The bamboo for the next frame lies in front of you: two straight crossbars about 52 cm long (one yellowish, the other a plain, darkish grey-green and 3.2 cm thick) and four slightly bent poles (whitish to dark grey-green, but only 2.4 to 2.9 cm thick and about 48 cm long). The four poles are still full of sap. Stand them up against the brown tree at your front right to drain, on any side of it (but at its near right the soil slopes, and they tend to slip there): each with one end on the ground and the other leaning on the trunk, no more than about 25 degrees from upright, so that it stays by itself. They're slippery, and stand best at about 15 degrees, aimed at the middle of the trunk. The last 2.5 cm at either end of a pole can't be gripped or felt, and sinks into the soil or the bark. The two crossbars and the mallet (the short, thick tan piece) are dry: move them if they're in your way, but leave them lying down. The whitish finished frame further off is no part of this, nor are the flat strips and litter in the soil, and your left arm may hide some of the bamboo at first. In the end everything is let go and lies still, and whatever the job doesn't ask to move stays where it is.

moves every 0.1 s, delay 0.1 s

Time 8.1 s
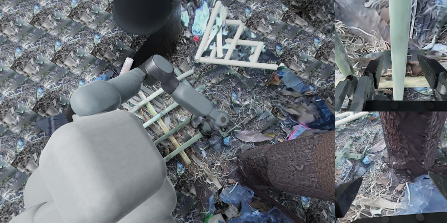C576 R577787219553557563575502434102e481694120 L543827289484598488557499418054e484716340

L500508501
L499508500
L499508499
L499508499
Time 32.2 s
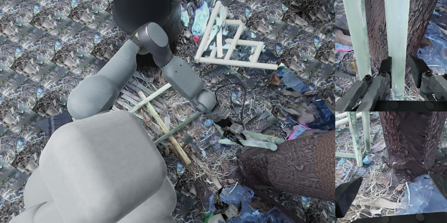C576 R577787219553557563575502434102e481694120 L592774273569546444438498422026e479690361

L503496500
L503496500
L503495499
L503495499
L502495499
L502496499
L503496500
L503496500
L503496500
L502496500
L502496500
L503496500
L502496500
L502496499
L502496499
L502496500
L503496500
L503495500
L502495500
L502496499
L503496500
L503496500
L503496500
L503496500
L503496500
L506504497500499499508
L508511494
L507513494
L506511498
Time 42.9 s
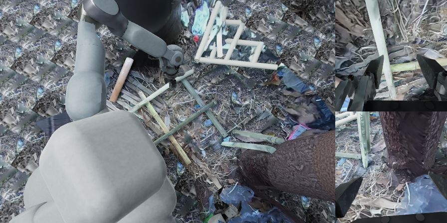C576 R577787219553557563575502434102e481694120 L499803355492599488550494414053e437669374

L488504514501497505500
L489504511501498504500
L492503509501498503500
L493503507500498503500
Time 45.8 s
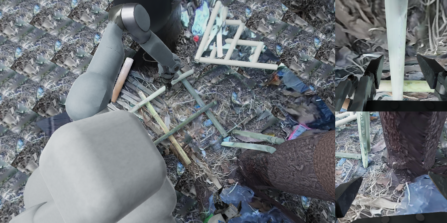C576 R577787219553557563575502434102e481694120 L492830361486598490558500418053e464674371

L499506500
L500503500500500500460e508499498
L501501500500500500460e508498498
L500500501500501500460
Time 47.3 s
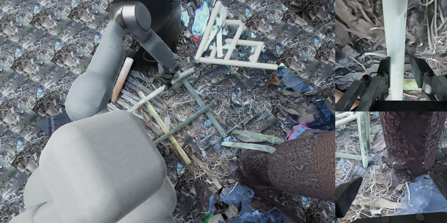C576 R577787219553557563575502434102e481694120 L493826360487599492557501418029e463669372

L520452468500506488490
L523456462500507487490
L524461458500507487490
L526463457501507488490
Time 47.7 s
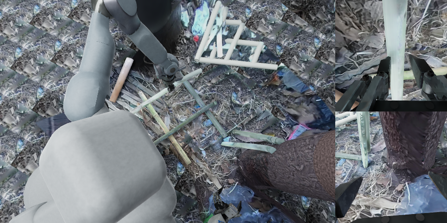C576 R577787219553557563575502434102e481694120 L501808351503600495549494413029e453658374

L527465455501507488490
L529465455500507486490e483499501
L527466456500507487490e484503501
L527467456500507487490
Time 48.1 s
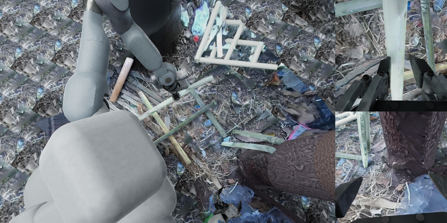C576 R577787219553557563575502434102e481694120 L513795335521598497539489409029e448654374

L530467454501508487490
L528469455501507487490
L526474459500507488490e509508500
L520481465500506491490e509511500
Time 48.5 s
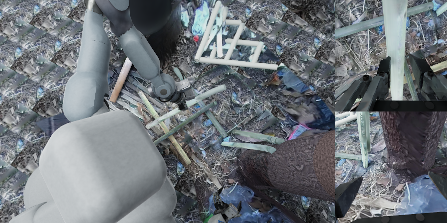C576 R577787219553557563575502434102e481694120 L525782319538592497528485405029e449655374

L519484469501505492490
L513489478500503495490
L512490478500503495490
L517489475501504493490
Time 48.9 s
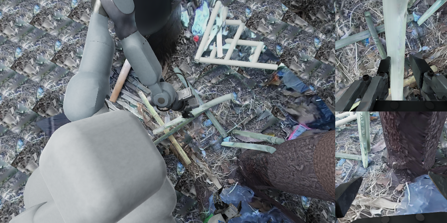C576 R577787219553557563575502434102e481694120 L531777310547588496521484404029e454658374

L521486467500506491490
L512491478500503495490e510511498
L512493479500503495490e511514497
L518491473500504493490
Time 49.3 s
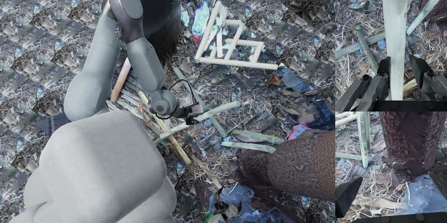C576 R577787219553557563575502434102e481694120 L538773301555583495515484402029e461661373

L521489467501505492490
L513493479501503495490
L513494478500503495490e513514495
L518493474501504492490e517518492
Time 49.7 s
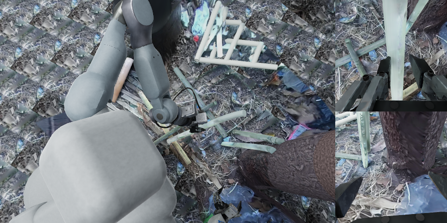C576 R577787219553557563575502434102e481694120 L545769291562578494508485401029e471666370

L522492467500505491490
L513496479500503495490
L515495481500503495490
L519493475501504493490
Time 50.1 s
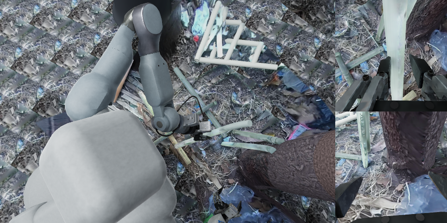C576 R577787219553557563575502434102e481694120 L552767281569572491502486401029e479672366

L523492469501505491490
L514496480500503495490e511516491
L514496481501502495490e509518491
L519494476501503492490
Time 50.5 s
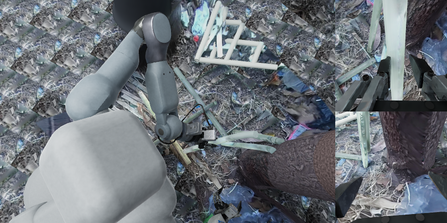C576 R577787219553557563575502434102e481694120 L558765273574566488496487401029e485676362

L523493467500505491490
L514497481500502495490
L516498482501502495490
L521498476501504493490
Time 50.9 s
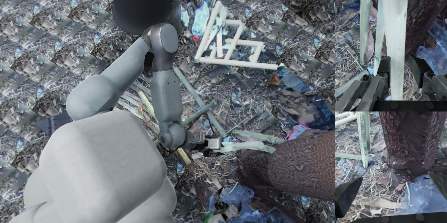C576 R577787219553557563575502434102e481694120 L566763263580558486490490401029e492683355

L525498470501505491490e512524481
L516500482501502494490e502521489
L515508485500501496490
L520510483500502495490
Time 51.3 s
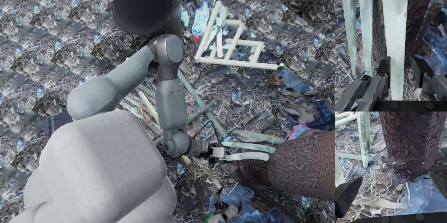C576 R577787219553557563575502434102e481694120 L574764254585550482484492402029e496690349

L520511483501503495490
L516511488501502496490e497523490
L511507492e491522495
L507508497
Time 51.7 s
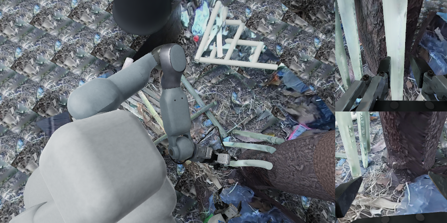C576 R577787219553557563575502434102e481694120 L580768248586546480480494402029e498695345

L507507499
L507508498
L506506497e492514498
L505505498e489516499
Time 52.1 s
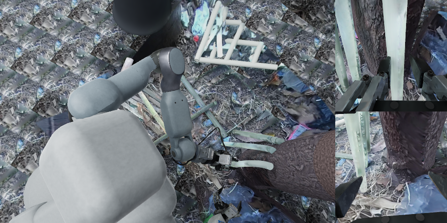C576 R577787219553557563575502434102e481694120 L582771248587546480481494402029e497699344

L504506500
L505506500
L505504499
L503501497e495508499
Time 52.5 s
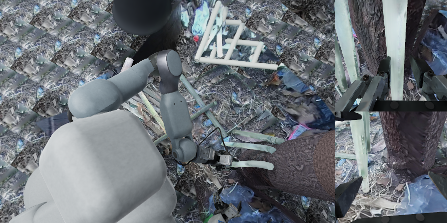C576 R577787219553557563575502434102e481694120 L583774248587546480481494402029e494703343

L502499497e494507500
hold
L501499502
L501498501
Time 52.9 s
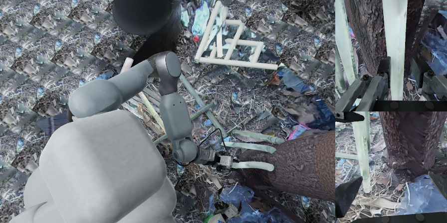C576 R577787219553557563575502434102e481694120 L583774247587546480481494402029e493705342

hold
L501498499
L501498499
L501498500
L501498500
L501498499
L501498500
L501498500
L501498500
L501498500
L501498500
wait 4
L504508499500500500508
L507515499
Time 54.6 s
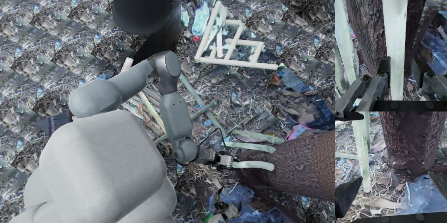C576 R577787219553557563575502434102e481694120 L584774247587546480481494402029e493705342

L508517499
L506515499e493515494
L505512498e490516495
L502509501
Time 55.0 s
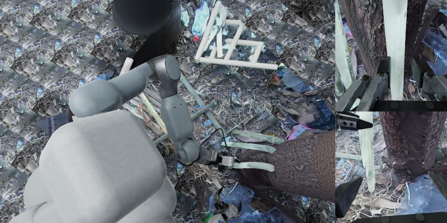C576 R577787219553557563575502434102e481694120 L587779247587545480480494402029e492709340

L502507502
L501508501
L501508500
L500508498e491511497
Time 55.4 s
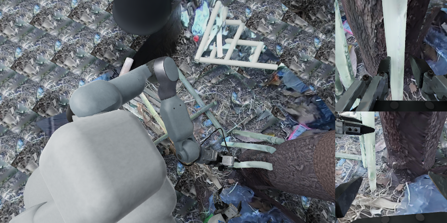C576 R577787219553557563575502434102e481694120 L587782248587546480481494402029e490711339

L500507498e490512497
L499508501
L500506502
L499506502
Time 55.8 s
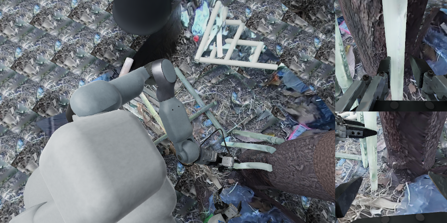C576 R577787219553557563575502434102e481694120 L588783246587545480480494402029e488714339

L499506502
L499506502
L499506502
L499506502
L499506502
L499506502
L499505502501500501514
L499505502
L499504501
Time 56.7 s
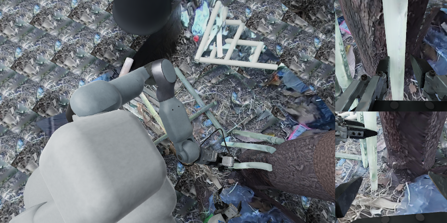C576 R577787219553557563575502434102e481694120 L588783247587545480480494402036e488714339

L498504501500500501495
L498503501500500501512e493506500
L499502501500500501514e492507499
L499502500500499501512
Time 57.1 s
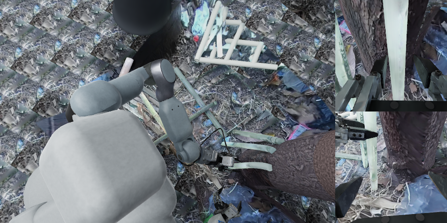C576 R577787219553557563575502434102e481694120 L588784247587546480480494402046e487715339

hold
L498501499
L499501499
L499501499
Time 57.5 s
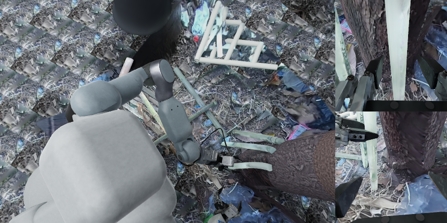C576 R577787219553557563575502434102e481694120 L588784247587546480481494402053e486716339

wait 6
L486495504500499502500
L473490509499498504500
L477490507499499504500
L477494510498497508500e483500512
L473496517497494513500e479501513
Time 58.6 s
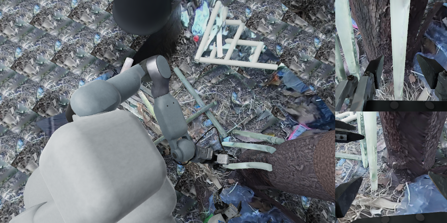C576 R577787219553557563575502434102e481694120 L580782250584551482484493402053e482715343

L479495514497494510500
L482496514497495509500
L477504521497494513500
L483503520499494510500
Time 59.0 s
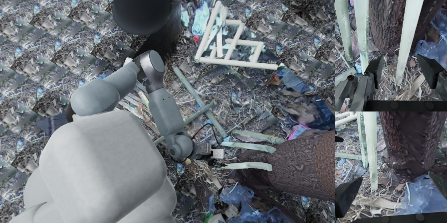C576 R577787219553557563575502434102e481694120 L568784259573567488496486401053e475714348

L487502518499495509500
L481508523497494513500
L487505523498494510500e485500508
L489504522499494509500e485502505
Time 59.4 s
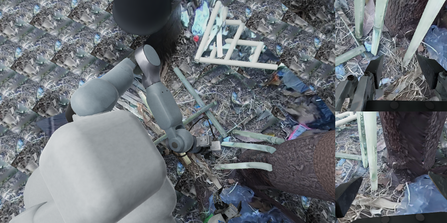C576 R577787219553557563575502434102e481694120 L562786265564576491505484401053e472712351

L482510523497493513500
L487507521498494510500
L489506522499494510500
L483509525498493513500
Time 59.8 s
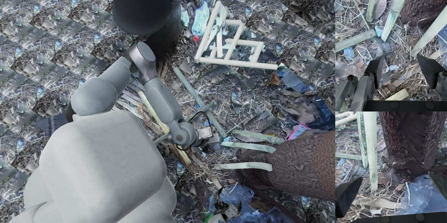C576 R577787219553557563575502434102e481694120 L554790273549587493517483403053e467712354

L489507524499494509500
L489507525499494510500
L483511526498493514500
L491507526499494509500e491499504
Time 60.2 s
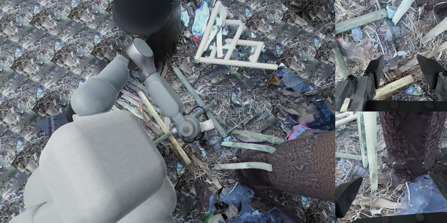C576 R577787219553557563575502434102e481694120 L548793281536593494526484405053e465710355

L490507525499494509500e491499503
L481511526498493514500
L488509524499494510500
L490508526500494510500
